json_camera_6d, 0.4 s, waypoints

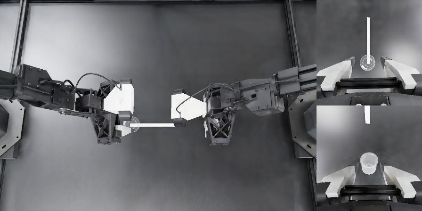R 152 45 773, 0 28 96, 0 -96 28, 47. L -76 34 742, 58 22 78, 1 96 -29, 57. Camera 789, -1 -29 -96
{"right": {"position": [0.152, 0.045, 0.773], "rotation": [-1.000, -0.004, 0.004, 0.005, -0.959, 0.282], "gripper": 0.047}, "left": {"position": [-0.076, 0.034, 0.742], "rotation": [0.811, -0.178, -0.557, 0.014, 0.958, -0.286], "gripper": 0.057}}

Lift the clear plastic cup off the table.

{"right": {"position": [0.152, 0.045, 0.774], "rotation": [-1.000, -0.002, 0.002, 0.003, -0.959, 0.282], "gripper": 0.047}, "left": {"position": [-0.071, 0.028, 0.721], "rotation": [0.720, -0.205, -0.662, 0.015, 0.960, -0.280], "gripper": 0.057}}
